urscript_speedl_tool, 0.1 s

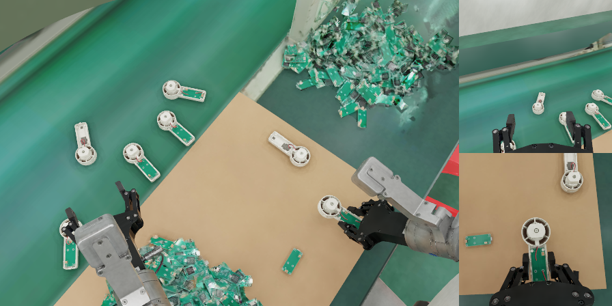R 218 732 176, -46 82 33, 59 0 81, 26. L -191 589 163, -51 24 82, 85 2 52, 71. Camera 804, 0 92 38, 100 0 0

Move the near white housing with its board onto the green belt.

speedl(in_tool([0.000, 0.000, 0.000, 0.00, 0.00, 0.00]), a=5) # right
rq_move(201) # right
speedl(in_tool([0.000, 0.000, 0.000, 0.00, 0.00, 0.00]), a=5) # left
rq_move(0) # left
